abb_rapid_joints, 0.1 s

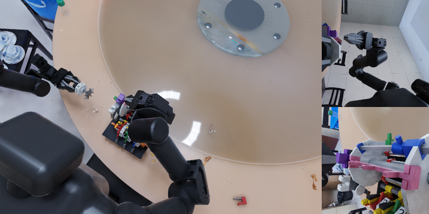R joints 151 -154 -136 -137 -164 -66 -76, 325 33 247, -2 71 -71, -99 -10 -8, 0. L joints 128 112 61 -83 110 -72 -95, 268 273 221, 1 -96 27, -100 0 1, 26. Camera 162 -221 1010, 26 16 -95, 52 -85 0
T_ROB_R: MoveAbsJ [151.4,-153.9,-136.3,-136.7,-164.2,-66.5,-76.2], vmax, fine, tool0;
T_ROB_R: g_MoveTo 0.0;
T_ROB_L: MoveAbsJ [128.4,111.8,61.2,-83.5,110.4,-72.3,-95.1], vmax, fine, tool0;
T_ROB_L: g_MoveTo 26.0;

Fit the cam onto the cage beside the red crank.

T_ROB_R: MoveAbsJ [154.0,-149.8,-137.9,-137.0,-165.6,-53.6,-75.8], vmax, fine, tool0;
T_ROB_L: g_MoveTo 0.0;
